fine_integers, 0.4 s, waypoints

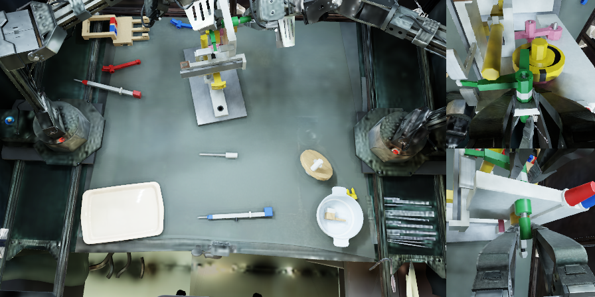R 203 -39 290, 19 77 -60, 84 18 50, 12. L 189 33 292, 8 -27 -96, 97 23 2, 18. Camera -303 -5 972, 27 2 -96, 4 -100 -1
20263,-3887,29006,-13846,-21853,-12188,1234,18880,3281,29226,18011,22736,-2389,1783

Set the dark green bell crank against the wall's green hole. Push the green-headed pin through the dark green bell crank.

20067,-3192,29029,-13850,-21862,-12194,0,18879,3281,29228,17984,22753,-2398,0
